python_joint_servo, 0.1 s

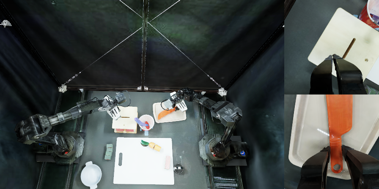R joints -56 15 22 13 55 -90, 280 -231 23, -14 13 -98, 88 46 -7, 21. L joints 32 -11 28 0 42 -1, 207 146 162, 25 -40 -88, -85 -53 0, 0. Camera -208 9 1232, 44 -1 -90, 2 -100 1
right.servo_j([-0.977, 0.265, 0.387, 0.235, 0.964, -1.577])
right.gripper.move(0.021)
left.servo_j([0.564, -0.187, 0.496, 0.002, 0.736, -0.012])
left.gripper.move(0.000)

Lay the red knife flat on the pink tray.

right.servo_j([-0.988, 0.272, 0.368, 0.246, 0.959, -1.578])
right.gripper.move(0.000)
